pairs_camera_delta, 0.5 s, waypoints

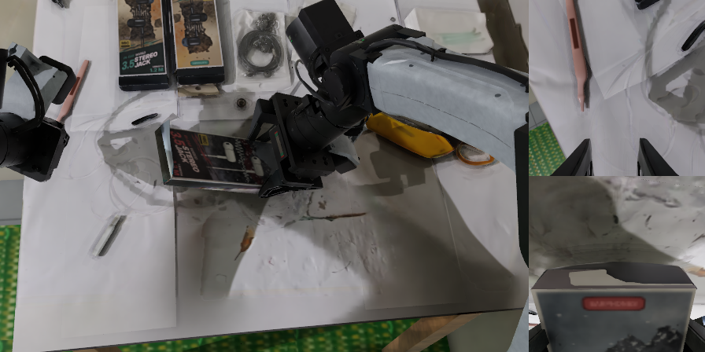R -3 -13 721, -59 45 67, 23 89 -39, 70. L -273 -52 713, 11 -13 99, 92 40 -5, 29. Camera 713, 5 -39 -92

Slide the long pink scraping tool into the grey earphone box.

R: rotation rx=-0.1 ry=+0.0 rz=+0.0 grip=-4 | L: position x=-15 y=-27 z=+33 rotation rx=+11.1 ry=+3.3 rz=-10.4 grip=+1
